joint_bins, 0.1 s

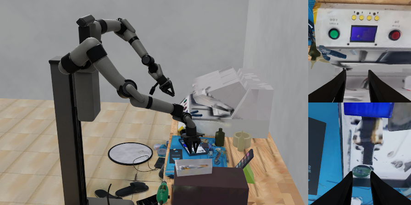R joints -34 -1 -30 -43 -79 -1 -68, 569 -110 21, 12 -19 -97, 89 46 2, 25. L joints -79 65 -101 -109 -73 -3 -31, 434 239 220, 62 3 -79, -5 100 0, 31. Camera 562 -1744 889, -11 93 -34, 99 12 0

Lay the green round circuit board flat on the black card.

128 128 128 128 128 128 128 47 128 128 128 128 128 128 128 91
